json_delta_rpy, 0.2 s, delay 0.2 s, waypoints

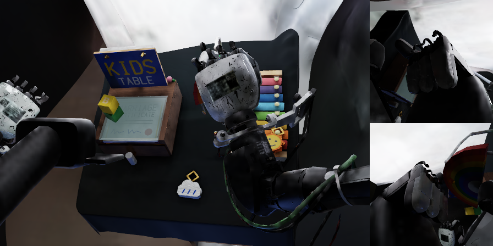R 440 -86 202, 73 29 -61, -55 -27 -79, 65, tips 10 112 77, 10 22 83, 17 73 10, 36 72 1, 51 71 -11. L 412 369 142, 38 -2 -92, 80 -48 35, 17, tips 39 -93 72, 37 -48 74, 22 -73 14, 35 -72 0, 48 -70 -14. Camera -5 -194 724, 53 26 -80, 14 -97 -22

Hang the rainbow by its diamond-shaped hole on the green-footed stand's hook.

{"right": {"position": {"x": 3.0, "y": -2.5, "z": 0.0}, "rotation": {"roll": -0.2, "pitch": -0.2, "yaw": 0.0}, "grip": 0.20, "thumb": {"thumb_x": 0.0, "thumb_y": 0.1, "thumb_z": 0.0}}, "left": {"position": {"x": 0.7, "y": 0.4, "z": 0.5}, "rotation": {"roll": 0.0, "pitch": 0.2, "yaw": 0.0}, "grip": 0.23, "thumb": {"thumb_x": 0.0, "thumb_y": 0.3, "thumb_z": -0.1}, "index": {"index_x": 0.0, "index_y": -0.8, "index_z": -0.3}}}
